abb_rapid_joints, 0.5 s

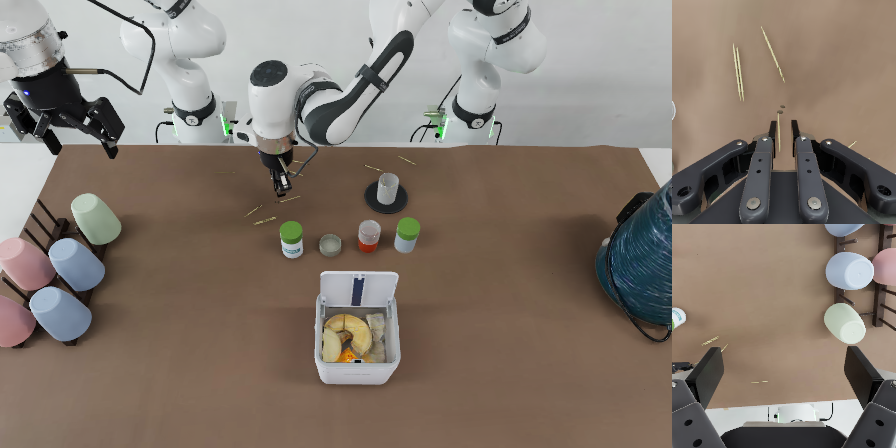R joints 3 -4 -4 -94 0 91 6, 541 -407 372, 1 0 -100, -9 -100 0, 88. L joints -40 26 -23 -105 10 130 4, 331 -139 42, -4 -2 -100, -94 -35 4, 18. Camera 1058 -30 889, -59 3 -81, 1 100 2
T_ROB_R: MoveAbsJ [2.9,-3.7,-3.8,-93.8,-0.2,91.5,5.6], vmax, fine, tool0;
T_ROB_R: g_MoveTo 87.6;
T_ROB_L: MoveAbsJ [-40.1,26.1,-23.5,-105.4,10.4,129.8,4.0], vmax, fine, tool0;
T_ROB_L: g_MoveTo 17.9;

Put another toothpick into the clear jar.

T_ROB_L: MoveAbsJ [-42.2,28.9,-21.8,-103.9,14.0,131.0,1.3], vmax, fine, tool0;
